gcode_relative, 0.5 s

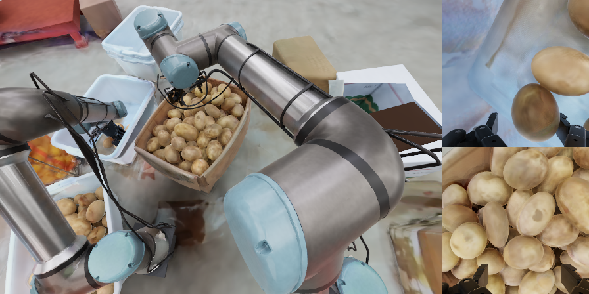R 549 205 396, 15 -10 -98, -63 76 -17, 88. L 478 625 52, -19 -36 -91, 86 39 -34, 71. Camera 82 17 933, 44 8 -90, 11 -99 -4

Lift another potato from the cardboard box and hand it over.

T1 G91 G1 X12.2 Y-0.8 Z-50.2 A4.2 B-4.4 C1.4 S87.6
T2 G91 G1 X13.8 Y23.7 Z128.3 A0.0 B0.0 C0.0 S70.7
